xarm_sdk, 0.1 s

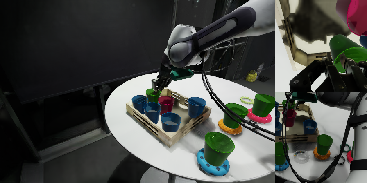R 804 150 73, 23 20 -95, -12 98 17, 27. Camera 286 563 448, 76 -42 -49, -51 -86 -4
arm.set_servo_cartesian([804.4, 149.6, 72.8, 169.6, 14.4, -175.6])
arm.set_gripper_position(261)

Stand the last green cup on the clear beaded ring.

arm.set_servo_cartesian([807.7, 147.1, 72.0, 171.3, 15.6, -175.6])
arm.set_gripper_position(263)
